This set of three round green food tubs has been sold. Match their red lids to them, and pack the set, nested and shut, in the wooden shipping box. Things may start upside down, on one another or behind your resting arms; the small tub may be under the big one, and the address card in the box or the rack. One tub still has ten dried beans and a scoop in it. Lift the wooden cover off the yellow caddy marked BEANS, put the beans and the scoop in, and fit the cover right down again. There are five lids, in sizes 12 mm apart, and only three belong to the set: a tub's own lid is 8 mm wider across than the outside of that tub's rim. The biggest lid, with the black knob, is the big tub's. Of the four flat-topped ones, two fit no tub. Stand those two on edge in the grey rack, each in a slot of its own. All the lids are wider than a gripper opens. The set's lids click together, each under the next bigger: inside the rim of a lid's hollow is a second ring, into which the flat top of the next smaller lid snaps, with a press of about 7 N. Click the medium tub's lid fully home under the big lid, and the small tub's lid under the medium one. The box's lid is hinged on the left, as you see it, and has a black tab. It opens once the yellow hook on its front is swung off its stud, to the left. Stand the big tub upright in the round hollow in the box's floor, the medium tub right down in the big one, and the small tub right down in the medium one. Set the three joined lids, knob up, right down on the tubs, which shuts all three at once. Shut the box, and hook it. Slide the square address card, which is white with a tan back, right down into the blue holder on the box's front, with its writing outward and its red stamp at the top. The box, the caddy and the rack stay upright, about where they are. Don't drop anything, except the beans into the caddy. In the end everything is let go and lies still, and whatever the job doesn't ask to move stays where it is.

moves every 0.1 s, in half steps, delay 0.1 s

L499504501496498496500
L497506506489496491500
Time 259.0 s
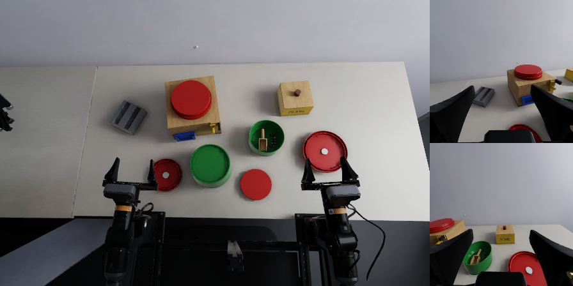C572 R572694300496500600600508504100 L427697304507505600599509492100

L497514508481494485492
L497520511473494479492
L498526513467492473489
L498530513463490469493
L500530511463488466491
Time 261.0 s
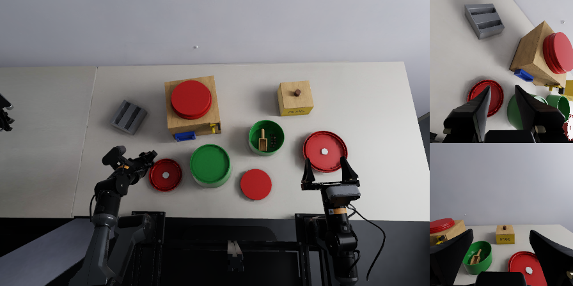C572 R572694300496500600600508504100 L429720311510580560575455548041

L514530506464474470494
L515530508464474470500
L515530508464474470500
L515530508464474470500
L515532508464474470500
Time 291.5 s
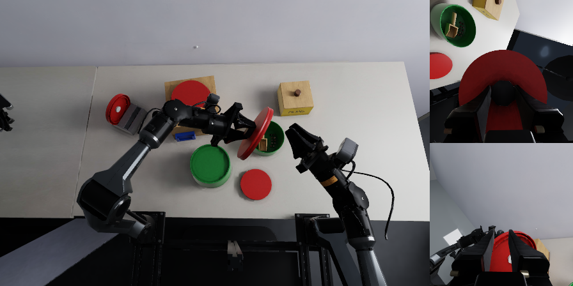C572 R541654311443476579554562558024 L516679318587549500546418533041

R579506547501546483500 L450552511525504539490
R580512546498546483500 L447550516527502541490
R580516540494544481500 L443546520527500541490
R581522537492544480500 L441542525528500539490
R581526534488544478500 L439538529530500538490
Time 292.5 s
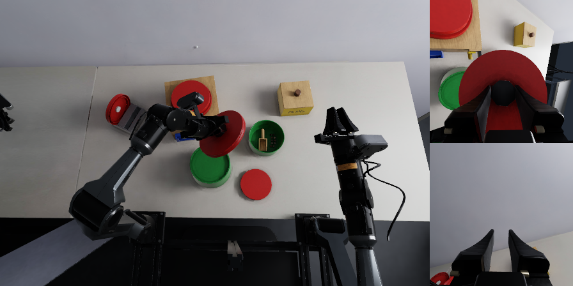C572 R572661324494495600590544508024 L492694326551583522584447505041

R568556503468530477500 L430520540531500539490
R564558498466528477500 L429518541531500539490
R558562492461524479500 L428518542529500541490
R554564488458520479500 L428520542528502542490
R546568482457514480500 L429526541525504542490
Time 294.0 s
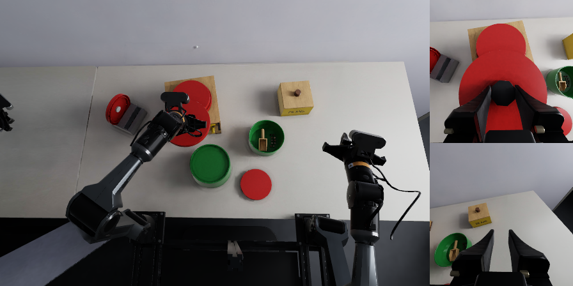C572 R591692315521556580596503472024 L465703338506587549600498491041

R496514493489496500500 L500506506
R498516491489496500500
R498516491489496500500
R498516491489496500500
R499512496492496500500
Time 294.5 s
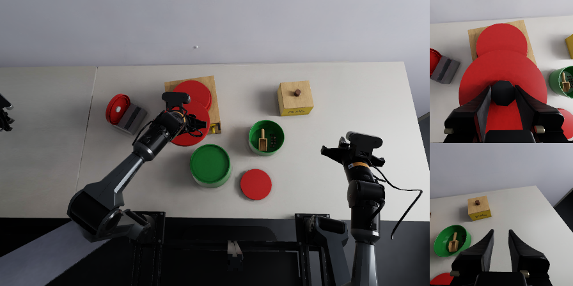C572 R590694313519562576597500475024 L465704339504587549600500491041

R500508500
R501504501
hold
hold
L501500516500504500490
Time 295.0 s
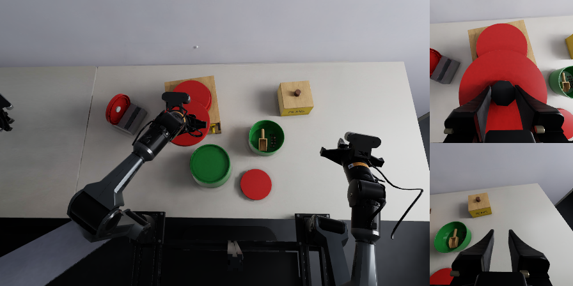C572 R590695312518564575597500477024 L465704339504587549600500491041

L502500531500508500490
L506498557500512500490
L506496574501514499490
L505494585501516499490
L505494585501518499490
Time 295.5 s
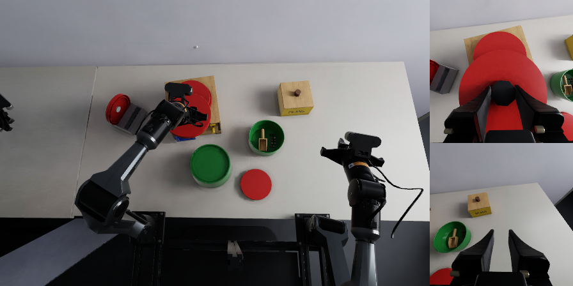C572 R590696313518564574597500477024 L466705348507587549599501484041

L505494579501518499490
L504496548500512497490
L503498538499510499490
L500498535499508499490
L499498537499506499490
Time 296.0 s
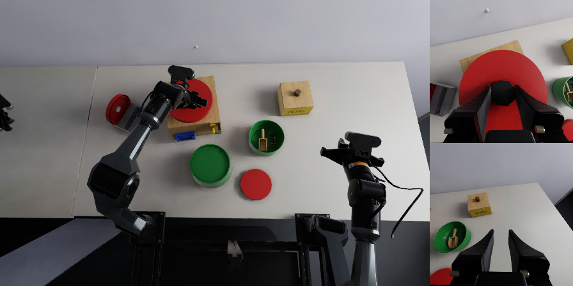C572 R590696313518564574597500477024 L467706362512587549597501475041

L497498530497506500490
L496498520
L495502510
L496508504
L496512501499502499490
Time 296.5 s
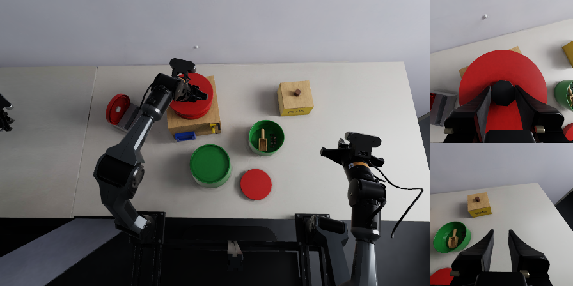C572 R590696313518564574597500477024 L468707367513587548596501471041

L496514504
L497514506
L496510504
L496504501
hold
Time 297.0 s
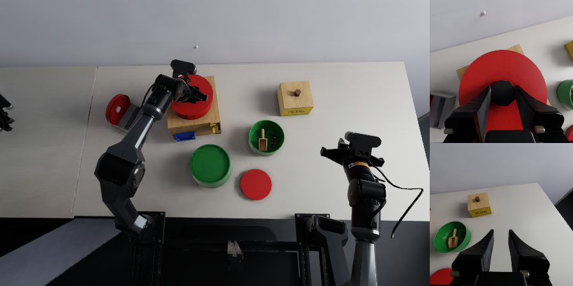C572 R590696313518564574597500477024 L468709368514587547596501471041

hold
hold
hold
hold
hold
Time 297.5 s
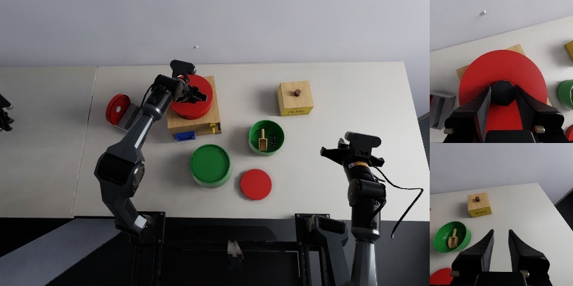C572 R590696313518564574597500477024 L467710368514587547596500471041

hold
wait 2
L500502500
L499506499
L499506499
hold
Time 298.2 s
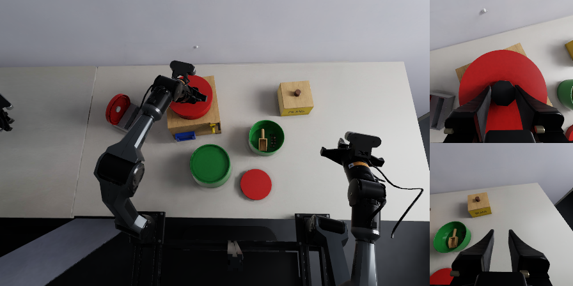C572 R590696313518564574597500477024 L467711368514587547596500471041

hold
L501496501
L500496500
L500496500
L500496500
L500496500
L500496500
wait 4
L500502500
L500504500
L501508501
L501510501
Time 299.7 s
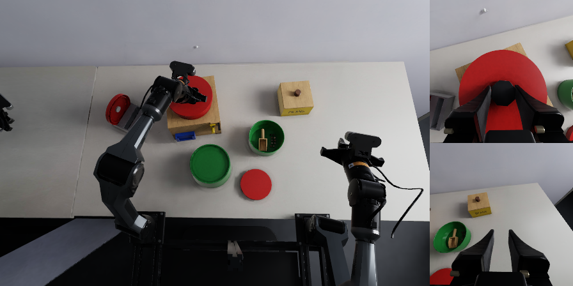C572 R590696313518564574597500477024 L467711368515587547596500471041

L501512499
L501516499
L498530491493500501490
L495540483487500504490
L491552476481500506490
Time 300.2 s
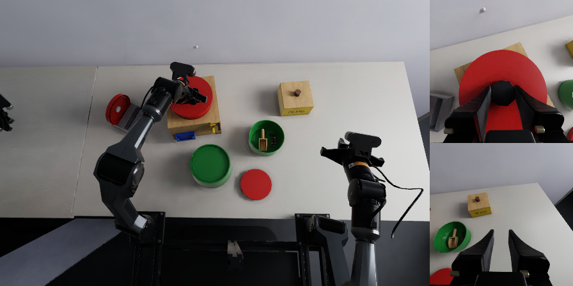C572 R590696313518564574597500477024 L467712368515587548596500471041

L489566467476500509490
L489564467477500508490
L486572461473500509490
L483582455470500512490
L482586451468500513490
L485582454470500512490
L484584453468500513490
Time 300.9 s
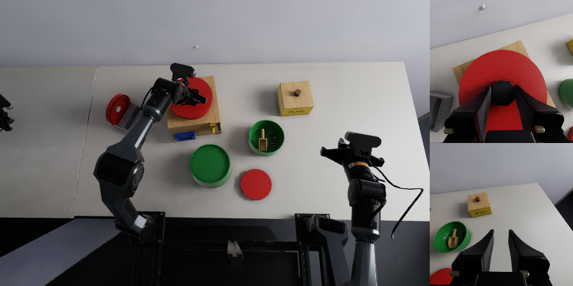C572 R590696313518564574597500477024 L467713367515587547595500470041

L481588450466500513490
L481592447464498514490
L480596443463498515490
L478600441461498514490
L477602440460498515490
L477602440460500515490
L478600441461500514490
L478600441461500514490
L478598441461498514490
L478598441461498514490
L480598443461498514490
L478598441463498515490
L478598441461498514490
L483576455471500510490
L490554468480502508490
L495532483488502505490
L500514494496500501490
L500480497499500499490
L500448500501500499490
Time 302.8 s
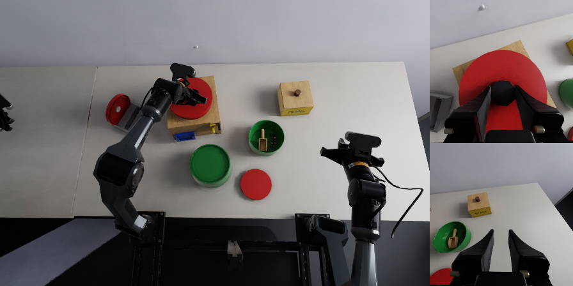C572 R590696313518564574597500477024 L467713367515587547595500470041

L500454500
L500466500
L499484499
L500494497
L500496497
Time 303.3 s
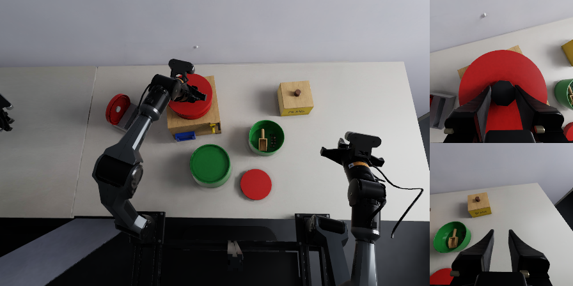C572 R590696313518564574597500477024 L467708367516587547595499470041

L499496499
L517488495501502499490
L536480492506504497490
L559476484507508496490
L577474475510510496490
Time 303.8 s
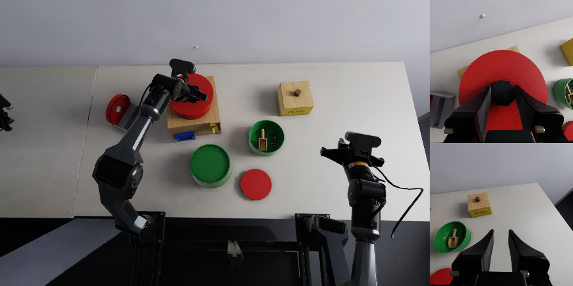C572 R590696313518564574597500477024 L469706367517586547595499469041

L573476476512508495490
L572480475510508493490
L575486472509508492490
L579492465507510493490
L560496474506508495490
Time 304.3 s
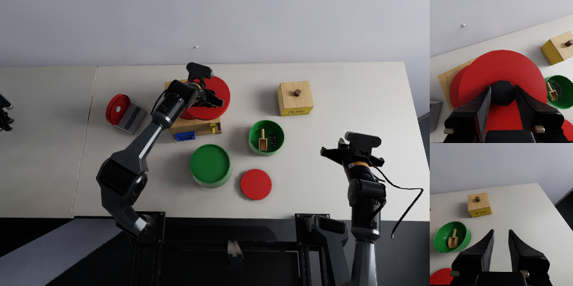C572 R590696313518564574597500477024 L485702360523583550593497462041

L558498468506508495490
L561500463506508495490
L570500455505510493490
L558500466505508493490
L554504461503508494490
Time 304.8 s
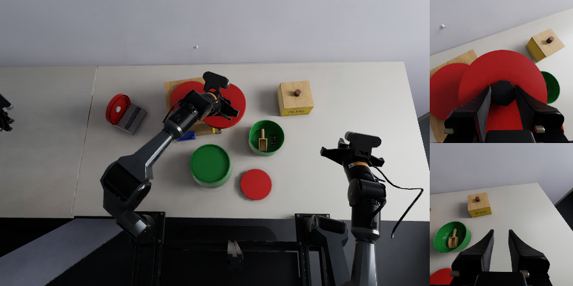C572 R590696313518564574597500477024 L499702351530582549589494456041

L556506454503508494490
L563510445503510494490
L551506458503508494490
L549510455500508494490
L550514448500510494490
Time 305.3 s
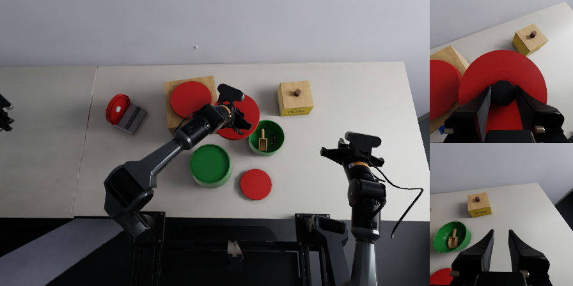C572 R590696313518564574597500477024 L508704342534581547587492451041

L556518440500512494490
L546512452502510496490
L542514451499508496490
L542520445499508496490
L548526434497510497490
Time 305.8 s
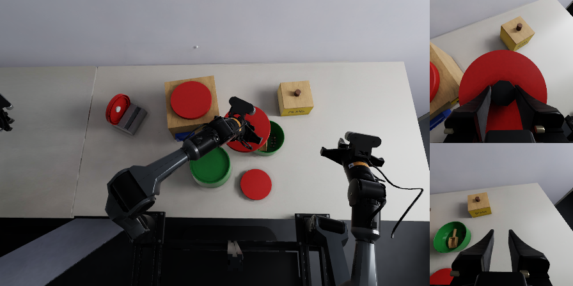C572 R590696313518564574597500477024 L516708332538582543584490446041

L539518448499508496490
L536520448499508496490
L535528441497510497490
L538532429496512498490
L531524445499510499490
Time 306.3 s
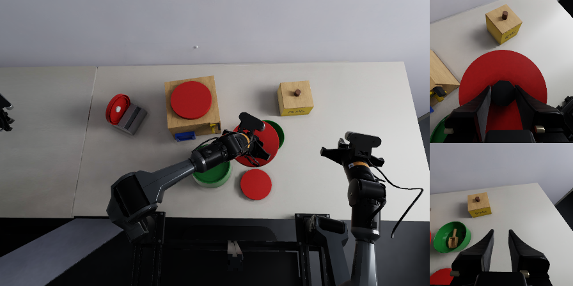C572 R590696313518564574597500477024 L523712319541583538580487441041

L528528445499508499490
L526534440497508500490
L528542428496510501490
L524534443497508500490
L516542444497508503490
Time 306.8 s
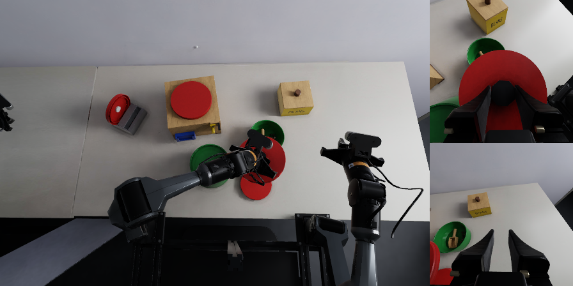C572 R590696313518564574597500477024 L528717305544584533576485437041

L514554441497510506490
L513564431495512507490
L509554445497508506490
L500564462502508509490
L494570476507508510490
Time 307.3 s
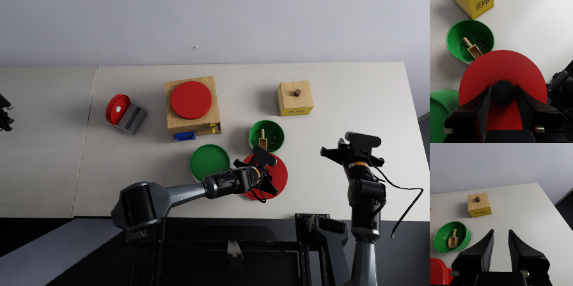C572 R590696313518564574597500477024 L530724295543586529573486433041

L489574480509510513490
L489570483507510513490
L495550486505508509490
L498542491505506506490
L497540494504504504490
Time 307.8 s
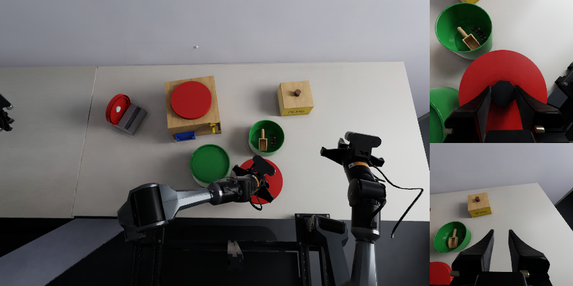C572 R590696313518564574597500477024 L528735292538587532571495429041

L497540494504504504490
L497540494501504504490
L497538494501506504490
L497536494501506504490
L496536496504504504490
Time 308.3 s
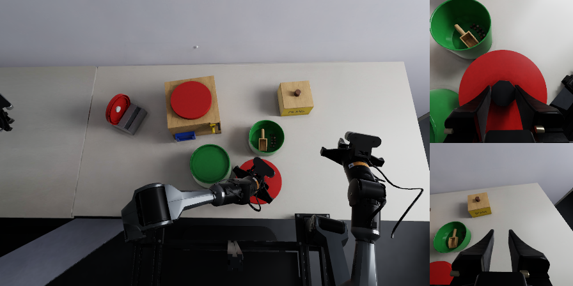C572 R590696313518564574597500477024 L528739293538587533570497428041

L495534494503504506490
L495528494
L496522493
L496520493
L496520493
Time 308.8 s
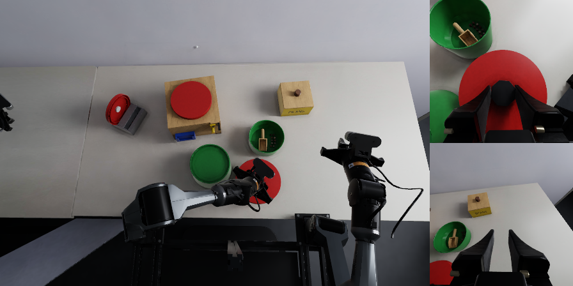C572 R590696313518564574597500477024 L528741293537586534569498428041

L496518493
L496516493
L497510494
L500504497
hold
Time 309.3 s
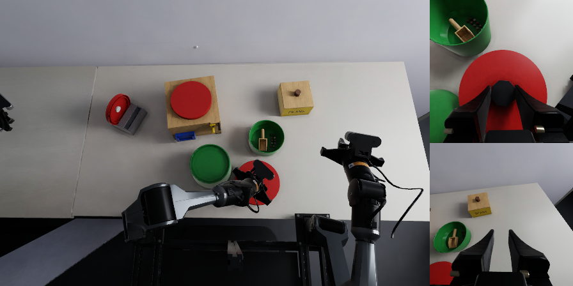C572 R590696313518564574597500477024 L527743292536587533568500427041

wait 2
L497504500
L497508500
L499508499
L499504499
hold
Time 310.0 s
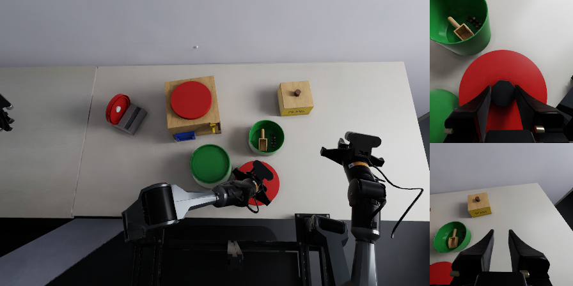C572 R590696313518564574597500477024 L527744292536587533568499427041

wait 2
L499502501
L499506501
L499508501
L499508501
L499510501
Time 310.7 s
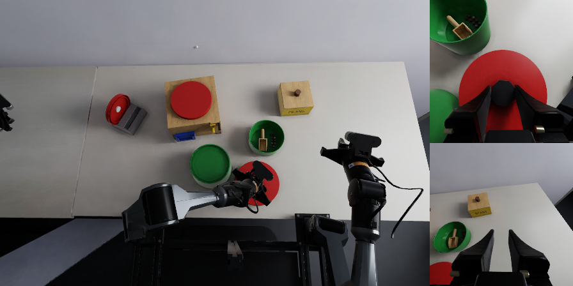C572 R590696313518564574597500477024 L527745292536587533568499427041

L499510501
L499510501
L499508501
L500508500
L501510501
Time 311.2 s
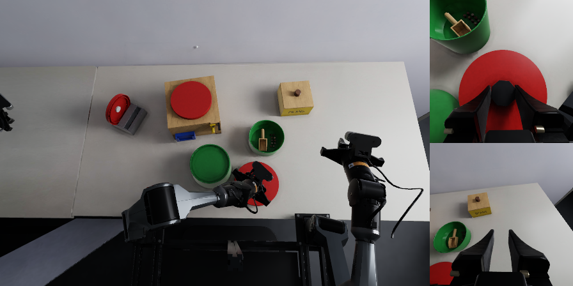C572 R590696313518564574597500477024 L527747292537587533568499427041

L490518501498498504490
L480528499498496507490
L470536497497496511490
L463546496495496515490
L463544496496496517490
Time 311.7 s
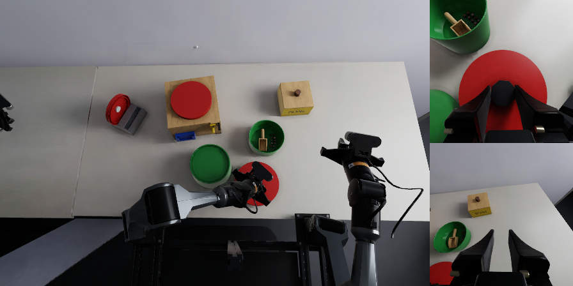C572 R590696313518564574597500477024 L527747292537587533568499427041

L459548497496496520490
L452554495495494521490
L448558496496494522490
L452552495496494520490
L449556495495492521490
L444560495493492522490
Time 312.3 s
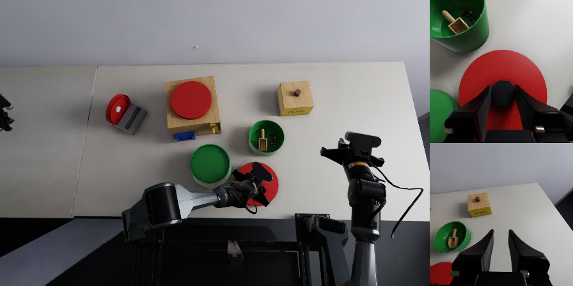C572 R590696313518564574597500477024 L527748292537587533567499426041

L439564493495492524490
L437566493493492525490
L439566493493492525490
L439564493493492525490
L439564493493492525490
L439564493493492525490
L439564493495492524490
L439564493495490524490
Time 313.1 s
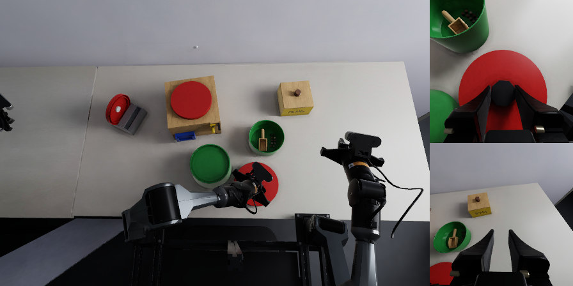C572 R590696313518564574597500477024 L527748292537587533567500426041

L439564493493490525490
L439564493493490525490
L439564493493492525490
L453548497495494518490
L468532497497496511490
L483518499500498506490
L493506501500498500490
L493504501499498501514
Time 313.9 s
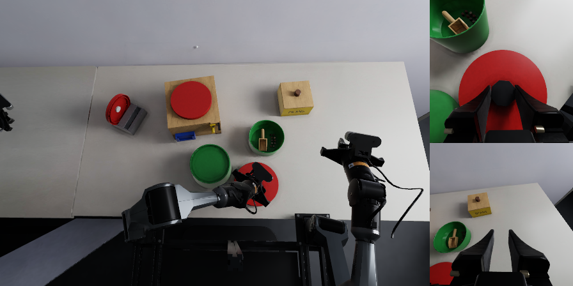C572 R590696313518564574597500477024 L527748292537587533567500426041

L497500503500498500514
L497502503500500500511
L496502501
L494502503
L493504504
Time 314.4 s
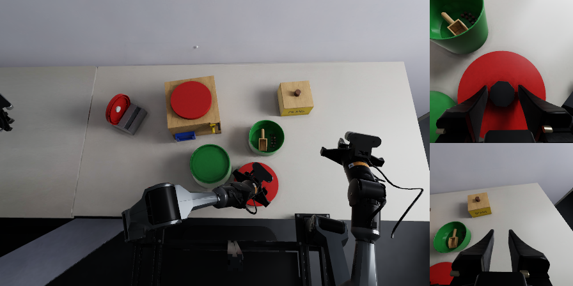C572 R590696313518564574597500477024 L527748291538586533567499426054

L491504502
L491504502
L493502504
L496500504
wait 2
L493482498
L490466495
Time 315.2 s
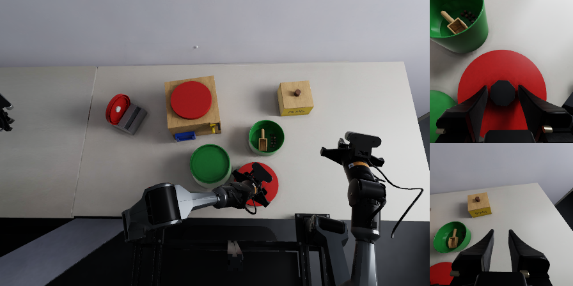C572 R590696313518564575597500477024 L527748291538587533567499425054

L493442510503498503500
L493426522506496503500
L501436548510496505487
L506450571513494505487
L505466585511494506493
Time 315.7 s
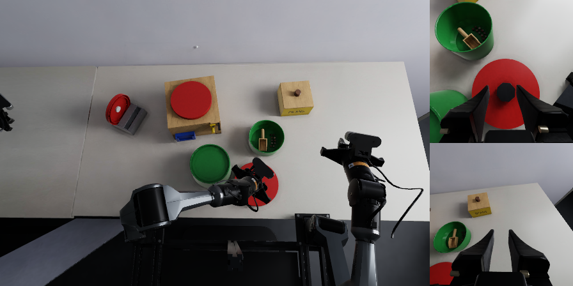C572 R590696313518564575597500477024 L526737295537586536568502426045

L499474588511494509489
L494484587511494512489
L489490586511492512495
L484490586509492513489
L479488587509492513489
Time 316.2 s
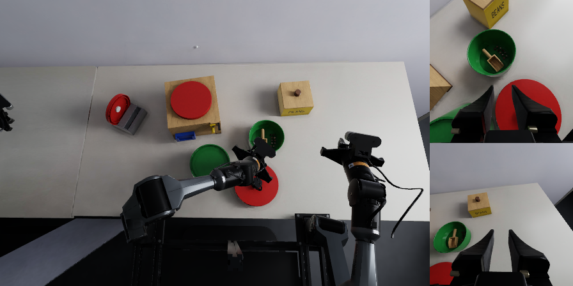C572 R590696313518564575597500477024 L526731315530584545571512431026

L477486587509492513495
L474486587508492512489
L471488584507492513489
L470488582507492513495
L466488581505492514490
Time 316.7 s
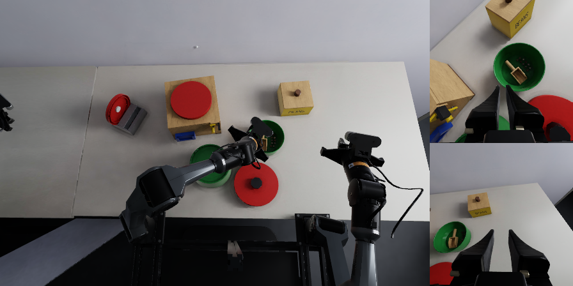C572 R590696313518564575597500477024 L522727331523582552573520435010

L461488579505492514490
L460488578505492514500
L456486576505492514500
L455484575505492514500
L453484573504492513500
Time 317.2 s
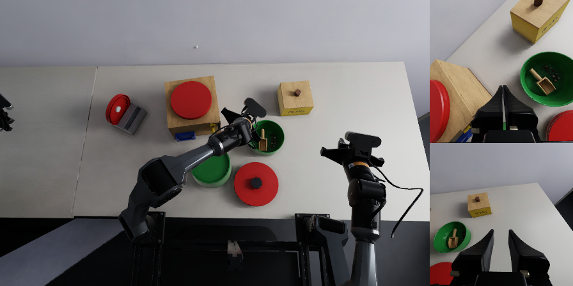C572 R590696313518564575597500477024 L513722348513581557574530440000

L450484570504492513500
L446482569502492511500
L446480566502492511500
L444486563501492513500
L445492553498492513500
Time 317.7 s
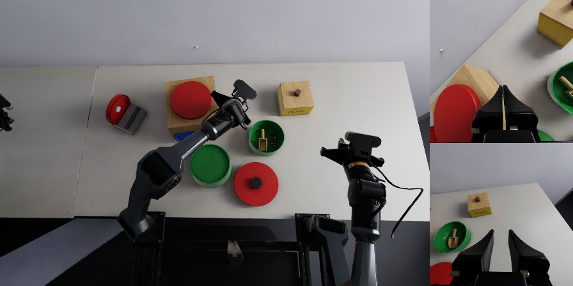C572 R590696313518564575597500477024 L504718362505580560575537445000

L450498543497492511500
L459502535497494508500
L472504523497496506500
L481514515
L486522508
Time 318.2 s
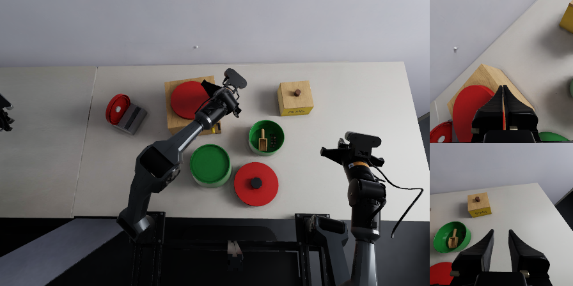C572 R590696313518564575597500477024 L495716370498580560575541448000

L488526505
L491528505499498501500
L493524507
L494522508
L491522508
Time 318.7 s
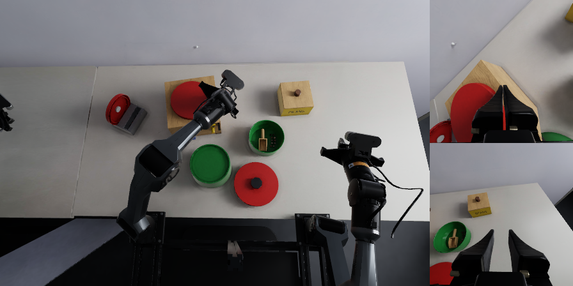C572 R590696313518564575597500477024 L493720369496581558575541448000

L493520510
L495514507
L498508507
L500506506
L500506506
